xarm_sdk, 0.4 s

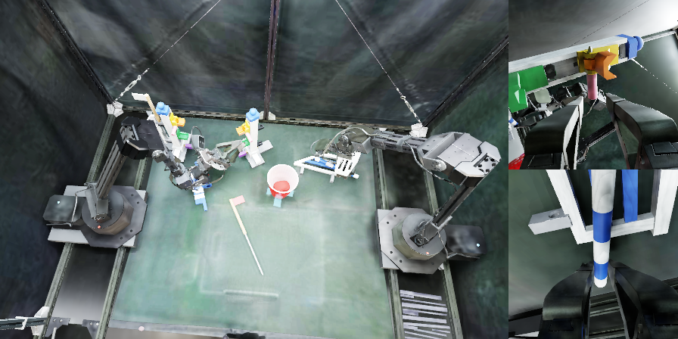R 226 -304 23, -11 -26 -96, 92 -38 0, 13. L 236 81 157, 49 -76 42, -28 32 91, 23. Camera -229 14 984, 42 2 -91, 8 -100 1
right.set_servo_cartesian([225.6, -303.8, 22.5, -179.9, 16.3, 67.7])
right.set_gripper_position(186)
left.set_servo_cartesian([235.8, 81.3, 156.8, 65.0, -2.9, 34.1])
left.set_gripper_position(315)

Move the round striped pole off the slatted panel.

right.set_servo_cartesian([225.8, -302.2, 45.5, -179.9, 16.4, 67.7])
right.set_gripper_position(0)
left.set_servo_cartesian([235.8, 81.2, 156.9, 65.0, -3.0, 34.1])
left.set_gripper_position(330)
